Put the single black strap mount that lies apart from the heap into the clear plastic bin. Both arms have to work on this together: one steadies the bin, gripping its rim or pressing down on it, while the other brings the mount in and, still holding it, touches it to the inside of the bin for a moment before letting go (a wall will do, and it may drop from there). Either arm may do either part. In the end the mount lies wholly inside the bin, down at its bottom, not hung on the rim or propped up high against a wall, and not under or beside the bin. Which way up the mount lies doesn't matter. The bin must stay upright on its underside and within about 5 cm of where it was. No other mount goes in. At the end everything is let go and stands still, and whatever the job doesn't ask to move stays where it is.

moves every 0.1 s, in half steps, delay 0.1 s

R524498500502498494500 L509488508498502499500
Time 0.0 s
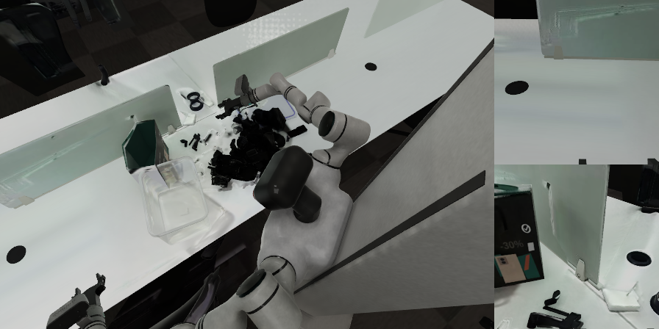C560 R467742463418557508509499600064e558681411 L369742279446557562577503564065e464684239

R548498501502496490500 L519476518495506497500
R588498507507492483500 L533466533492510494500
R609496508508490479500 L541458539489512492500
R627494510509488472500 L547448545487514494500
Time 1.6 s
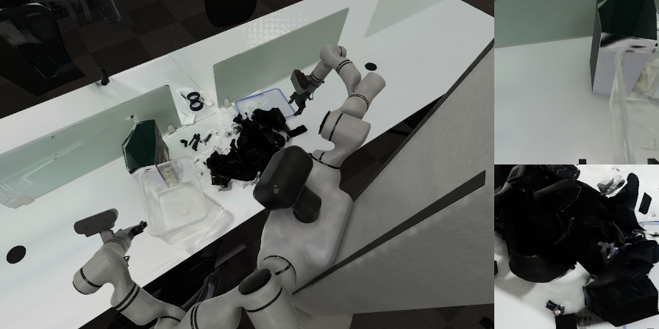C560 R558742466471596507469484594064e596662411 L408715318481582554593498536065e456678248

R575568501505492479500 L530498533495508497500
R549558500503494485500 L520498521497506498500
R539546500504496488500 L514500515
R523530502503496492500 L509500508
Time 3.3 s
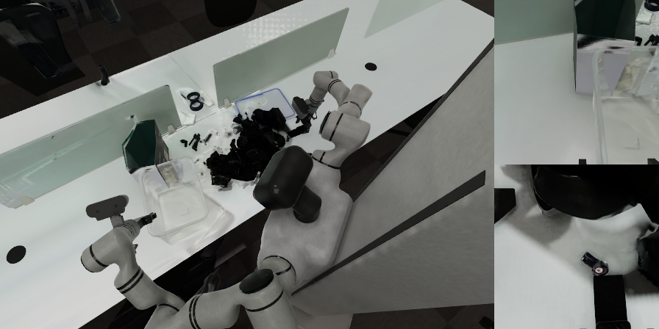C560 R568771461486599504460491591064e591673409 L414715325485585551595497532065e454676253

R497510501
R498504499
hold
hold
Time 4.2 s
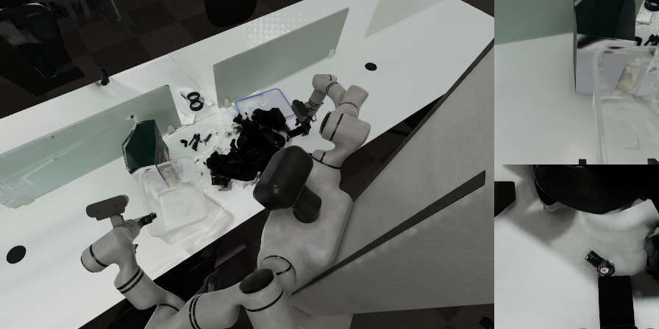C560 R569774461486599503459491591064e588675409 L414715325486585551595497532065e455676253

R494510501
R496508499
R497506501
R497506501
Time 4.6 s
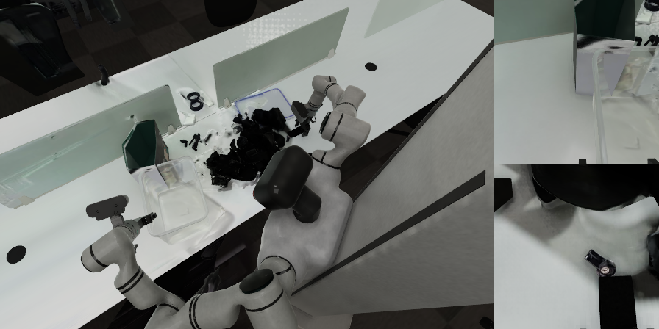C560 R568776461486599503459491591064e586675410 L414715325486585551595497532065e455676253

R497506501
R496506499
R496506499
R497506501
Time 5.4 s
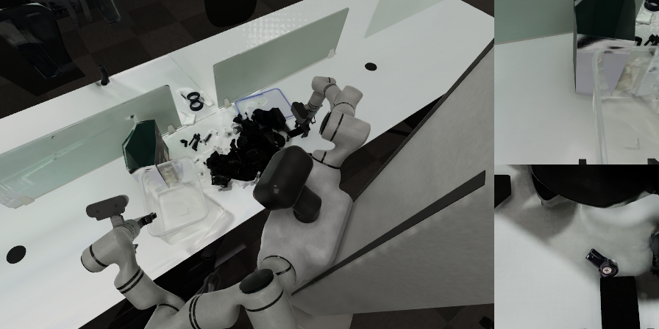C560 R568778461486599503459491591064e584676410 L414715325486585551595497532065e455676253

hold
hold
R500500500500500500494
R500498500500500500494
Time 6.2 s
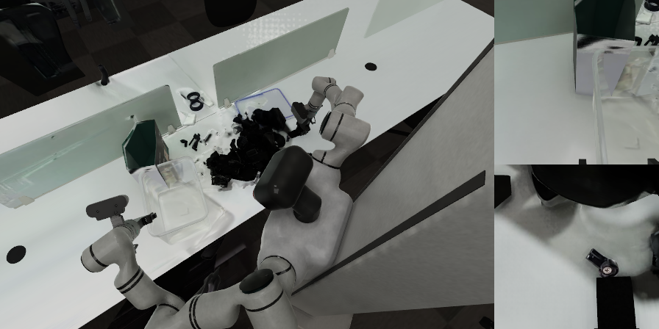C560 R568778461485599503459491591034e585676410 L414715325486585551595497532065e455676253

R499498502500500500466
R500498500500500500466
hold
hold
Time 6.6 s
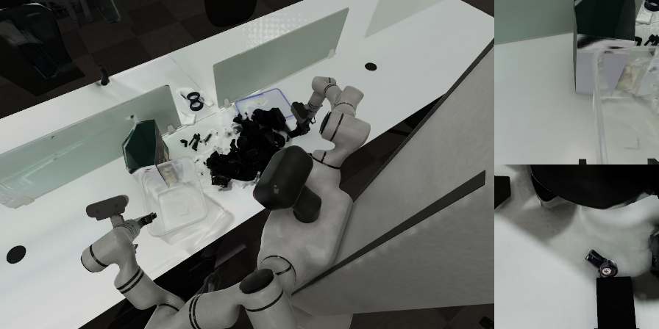C560 R568778461485599503459491591034e585676410 L414715325486585551595497532065e455676253

hold
hold
R498482499 L502526508500500500489
R495464497 L503552517500502500489
R496436495 L506562516499502497484
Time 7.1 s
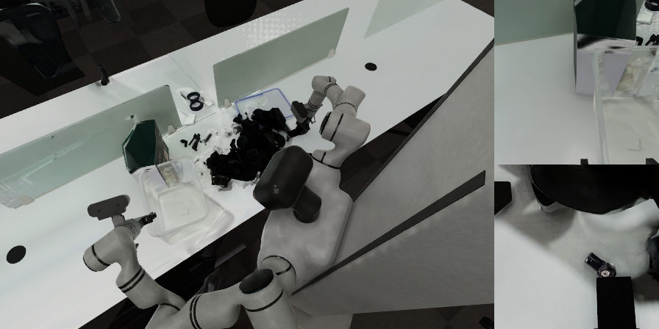C560 R567775460485599503459491591034e587675410 L414718326485584552595497531059e455678253

R498416492 L501556516501500498489
R491390492 L500550514500500500493
R485376487 L499546512
R463380477500498500490 L499534509
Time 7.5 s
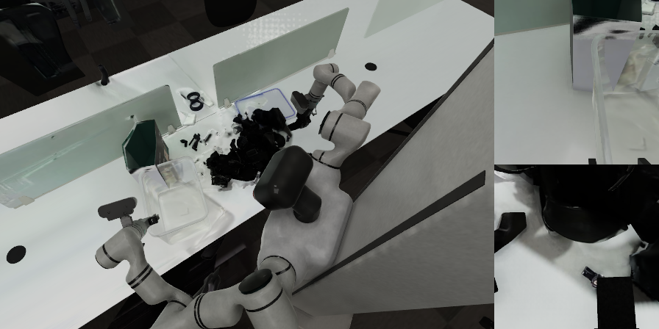C560 R564757458485599503460491591034e596668408 L414729329486585552595497530045e459683255

R445392467499500502490 L500526507
R419412456498502503490 L499518504
R408428451498502503490 L501516503
R392444445498502506490 L500512500
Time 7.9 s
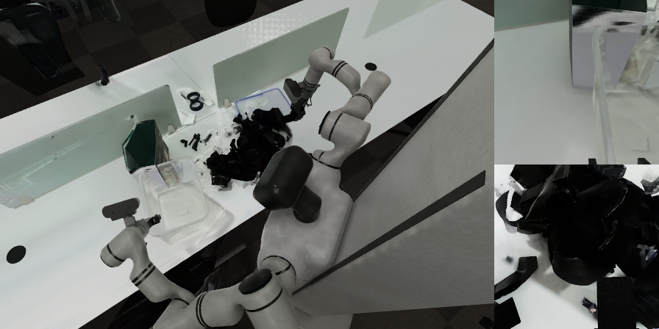C560 R549735449484599501463493593034e598659411 L414734331486585552595497531045e460684256

R388454444497502508490 L500508500
R386462440497502508490 L498504499500500500460
R383464441498502506490 L500502500500500500460
R382464438498502506490 L500502500500498500468
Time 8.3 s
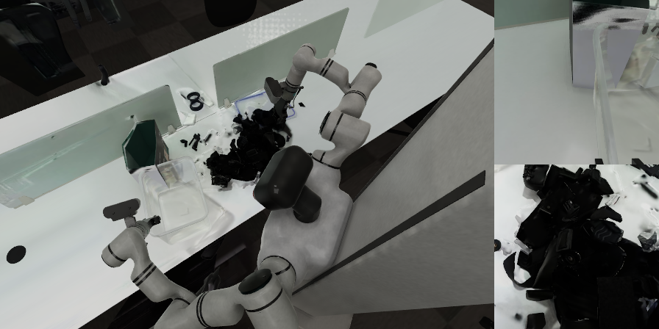C560 R530728438480598500467494594034e591658415 L414735331486585552595497530023e461685256

R382466435497502508490 L500502500500498500487
R383468431497502508490
R385468427497502508490
R388468422499500509490
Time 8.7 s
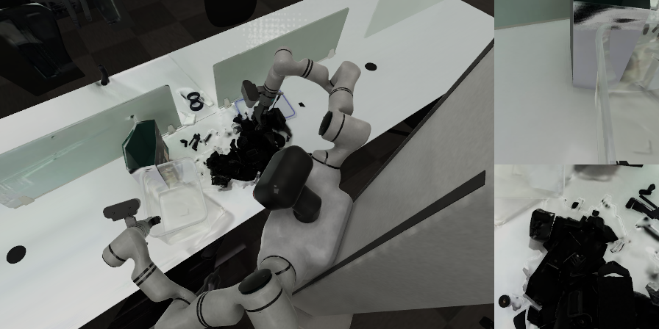C560 R507721425476597498472495596034e575659420 L414735331486584552595497531004e461685256

R391470419499502509490
R392472413497502508490
R395472410497500508490
R399474403497500508490
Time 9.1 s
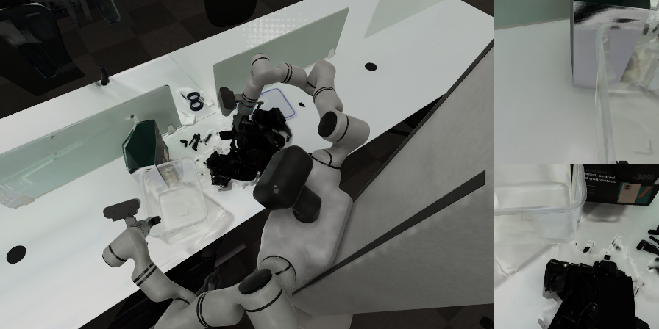C560 R484715406471596497477496597034e553659421 L414735331486584552595497531004e461685256

R401476400497502508490
R405480395497502508490
R410480391497502508490
R414482389495502507490
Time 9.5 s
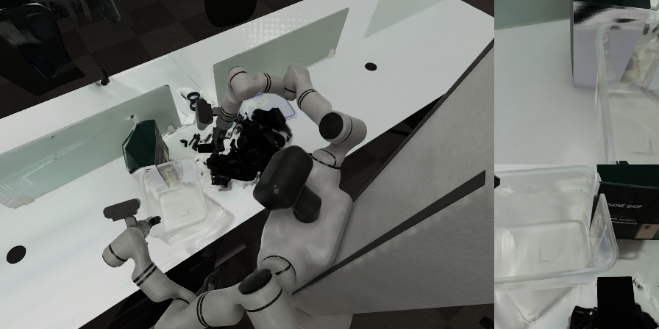C560 R467712389467594497481497598034e535658415 L414735331486584552595497531004e461685256

R415482387495502507490
R412494388495502507490
R412506388497502508490
R418540404498502506490
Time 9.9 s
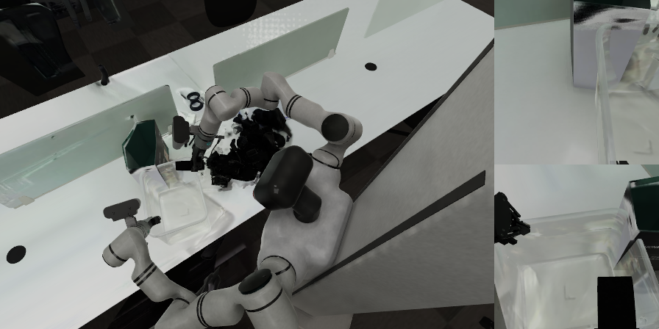C560 R448710366463593496486499599034e516657401 L414735331486584552595497531004e461685256

R422570416497500505490
R439594448
R452600464
R467598482
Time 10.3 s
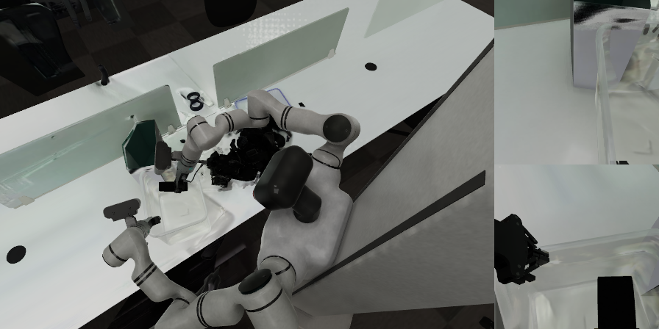C560 R434727356461592495486499599034e509663389 L414735331486584552595497531004e461685256

R471594485
R475584490
R478574490
R482560490
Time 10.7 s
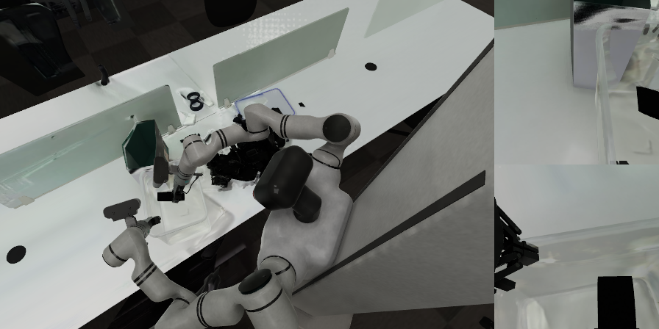C560 R430742355461592495486500599034e509669383 L414735331486584552595497531004e461685256

R485548490
R488534489
R492524490
R496510492
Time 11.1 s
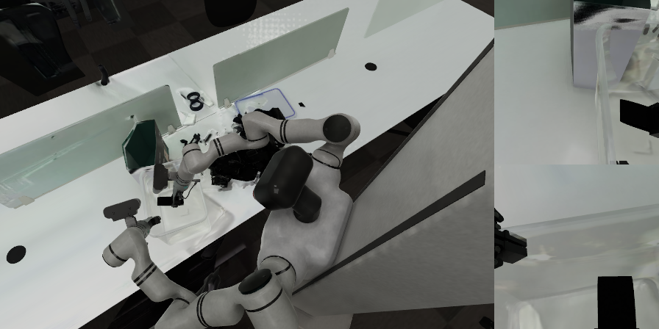C560 R427751354461592495486500599034e508671378 L414735331486584552595497531004e461685256

R497502493
R496500495
R498500496
R499500494e498494503
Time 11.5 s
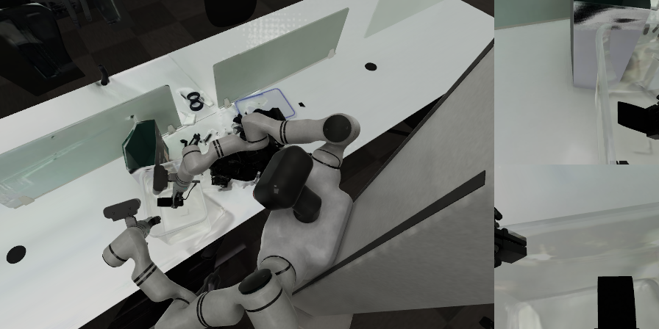C560 R427752354461592495486500599034e508672377 L414735331486584552595497531004e461685256

R499498494
R497496498
hold
hold
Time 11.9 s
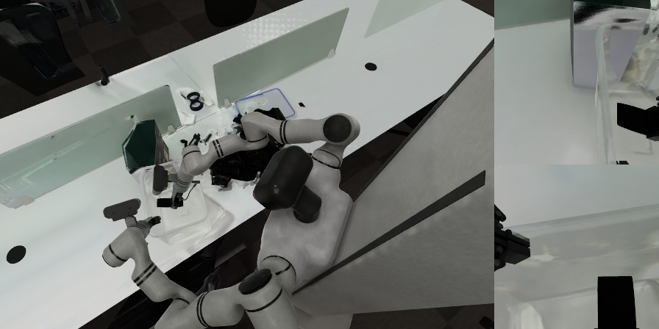C560 R427752353461592494486500599034e508671377 L414735331486584552595497531004e461685256

R494500498
R489500495
R490500493
R491502492
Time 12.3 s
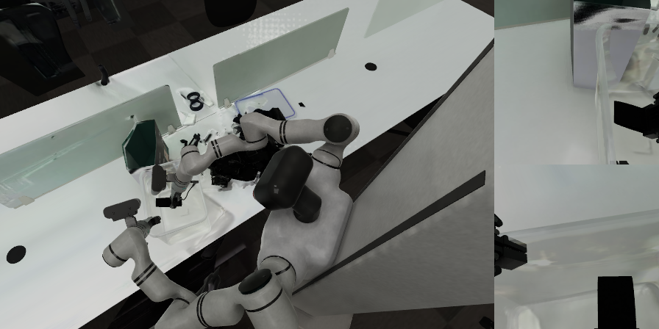C560 R425752354461592495486500599034e507670376 L414735331486584552595497531004e461685256

R490502493
R491500492
R490500490
R489502492
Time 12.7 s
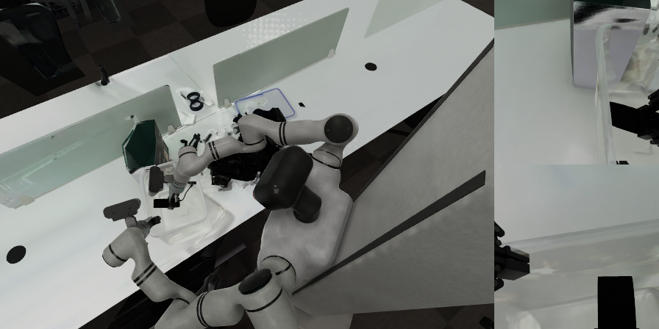C560 R423752353461592495486500599034e505669373 L414735331486584552595497531004e461685256

R490500493
R500500500
R500500500500500500490
hold
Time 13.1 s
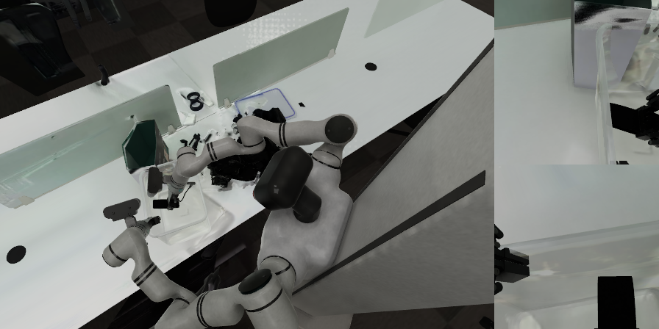C560 R423753353461592495486500599034e505668371 L413735331485584552595497531004e461685256

hold
R499500494
R496500495
R496500495
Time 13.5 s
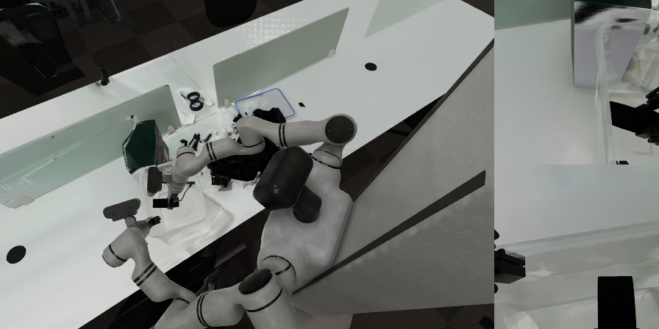C560 R423753353462592495486499599034e504667370 L413735331485584552595497531004e461685256

R495498497
R497498498
R497498498
R497498498
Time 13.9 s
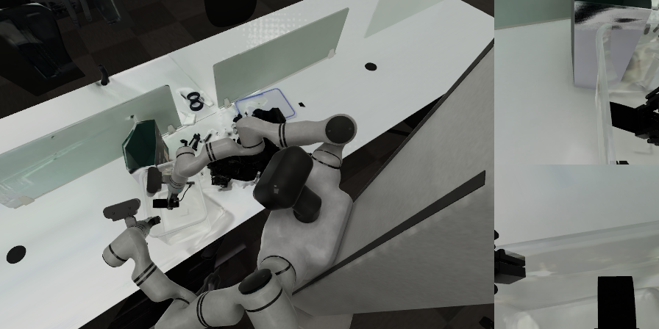C560 R422753353462592495486499599034e504667369 L413735331485584552595497531004e461685256

R497498498
R497498498
R497498498
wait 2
R498500499500500500520
R498500499500500500520
R500500500500500500517
R509506504
R508504506
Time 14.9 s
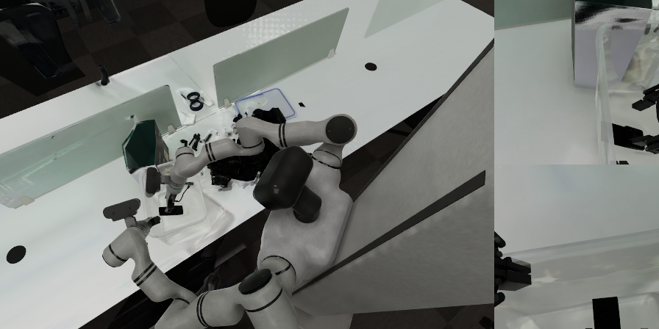C560 R421752352461592495486500599052e504667369 L413735331485584551595497531004e461685256

R504502505
R502502504
R509486504500500500512 L503500499501502498540
R519472504500500500512 L503500499501502498540
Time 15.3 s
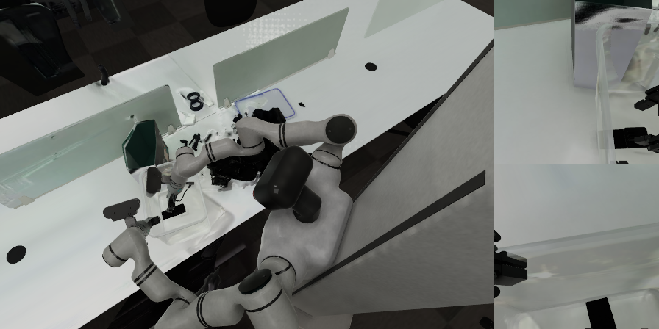C560 R423752351462592495486500599056e505667372 L413735330486585551595497531012e461685256

R530450516502500501508 L501496503501500498540
R535434520 L499492504502500501532
R534410521 L501476498502500501520
R535394520 L501462491500500500509
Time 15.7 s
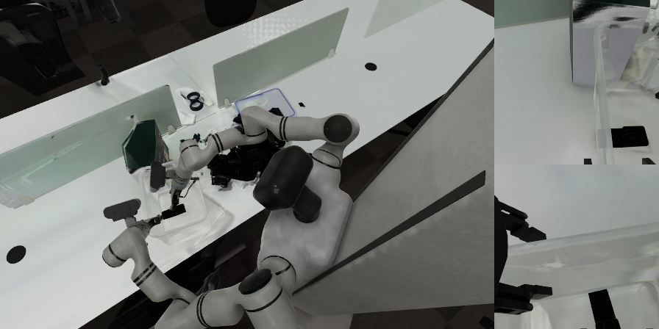C560 R430739353462592495486500599063e507665382 L414734330486585552595497531062e460684255

R530398513 L501440484
R525412513 L503426482
R519434508 L501434484
R513450506 L502446487
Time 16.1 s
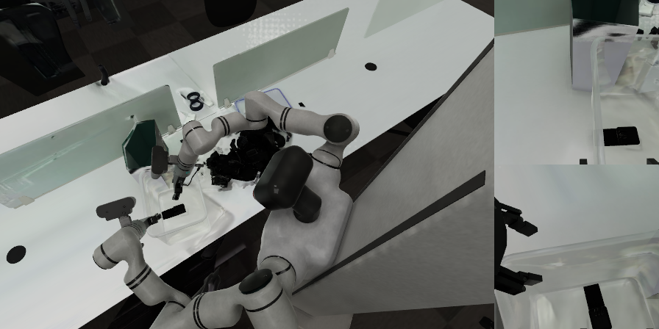C560 R435723355461592495486499599063e508660388 L415723327486585551595497531063e458681254

R508474503 L502470494
R502490501 L500488500
hold
hold
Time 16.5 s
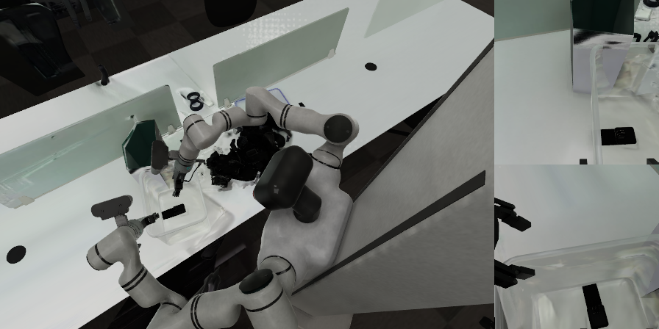C560 R436718355461592495486499599063e508657390 L415718326486585551595497531063e456678253

hold
hold
hold
hold
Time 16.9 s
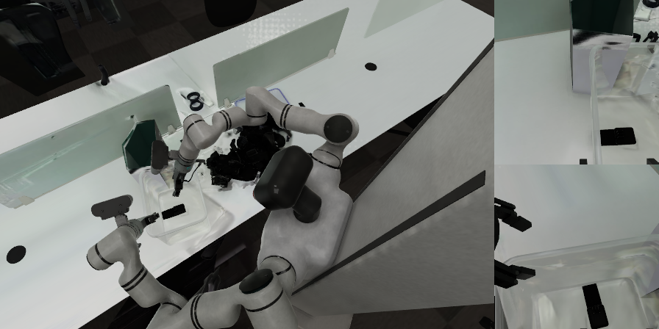C560 R436718355461592495486499599063e508657390 L415718326486585551595497531063e456678253

hold
hold
hold
hold
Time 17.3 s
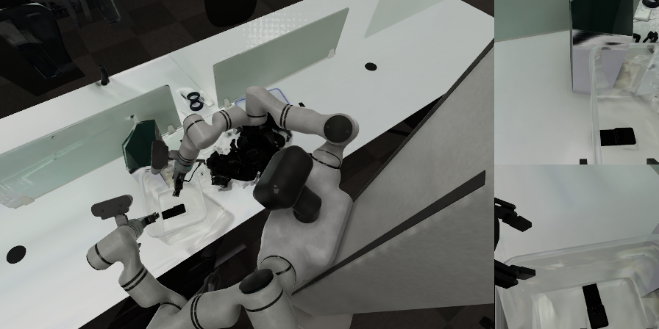C560 R436718355461592495486499599063e508657390 L415718326486585551595497531063e456678253

hold
hold
hold
hold
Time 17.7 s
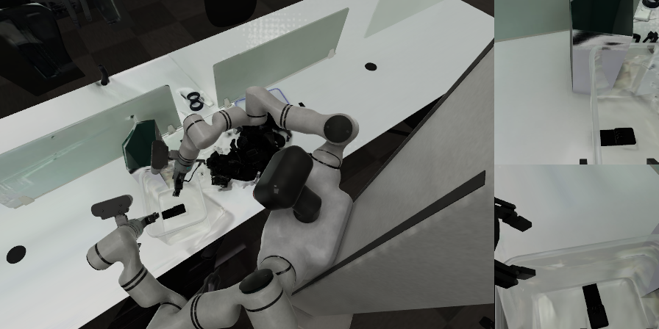C560 R436718355461592495486499599063e508657390 L415718326486585551595497531063e456678253

done
